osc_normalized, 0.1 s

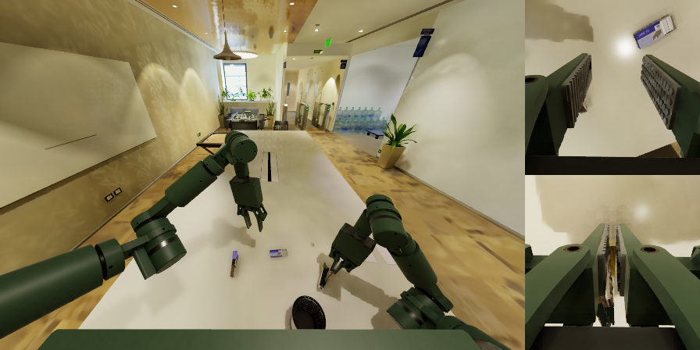R 399 -282 44, 4 5 -100, -75 -66 -7, 6. L 494 28 173, -4 -14 -99, -38 -91 14, 42. Base. Camera 106 -1 646, 85 0 -52, 0 -100 0

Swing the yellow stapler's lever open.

[0.041, 0.114, 0.048, 0.131, -0.081, 0.019, 1.00, 0.000, 0.000, 0.000, 0.000, 0.000, 0.000, -0.06, 0.000, 0.000, 0.000]
